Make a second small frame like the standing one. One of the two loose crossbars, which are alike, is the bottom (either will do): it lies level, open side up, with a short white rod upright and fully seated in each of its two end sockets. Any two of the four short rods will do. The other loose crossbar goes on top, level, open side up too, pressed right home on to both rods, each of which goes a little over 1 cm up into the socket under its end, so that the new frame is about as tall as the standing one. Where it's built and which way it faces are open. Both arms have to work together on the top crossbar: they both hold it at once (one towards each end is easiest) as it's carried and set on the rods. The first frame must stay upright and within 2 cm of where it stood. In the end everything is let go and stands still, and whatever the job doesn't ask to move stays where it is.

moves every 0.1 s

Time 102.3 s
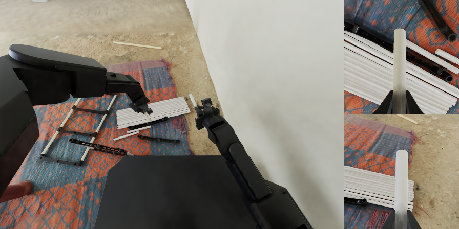C560 R529606322466537586590485542011e589603218 L457646336506600493431499428012e426538305

B505500521
B505500521
B506500521
B506500521
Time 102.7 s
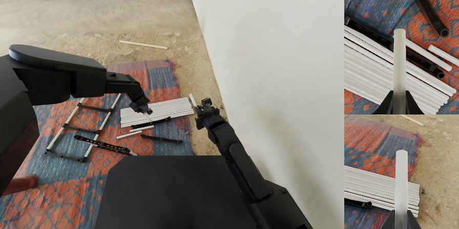C561 R525607320466537586590485541011e585605216 L452648334506600493431499428012e422539303

B506500520
B505500520
B505501520
B505501521
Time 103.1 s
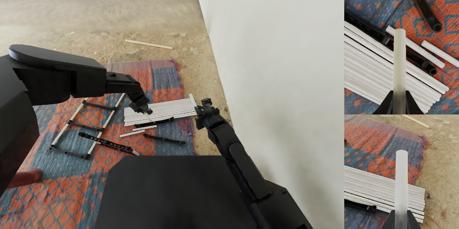C560 R527606322467537587590485541011e586603217 L455647337505600493430499428012e424538307

B505501521
B506501521
B506501521
B506501520
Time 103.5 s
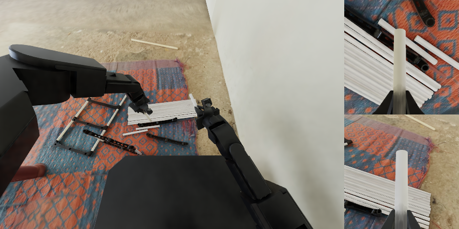C560 R527606322467537587590485541011e586603217 L455647337505600493430499428012e424538307

B505501520
B505502520
B505502520
B505502521
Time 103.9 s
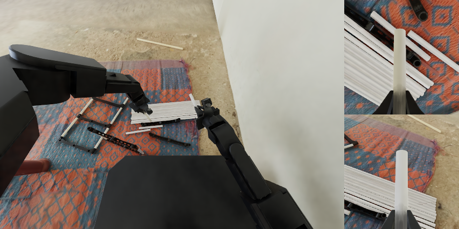C560 R528608322466537587590485541011e587605218 L455649336506600493431499428012e425540306

B506502521
B506502521
B506502521
B505502520
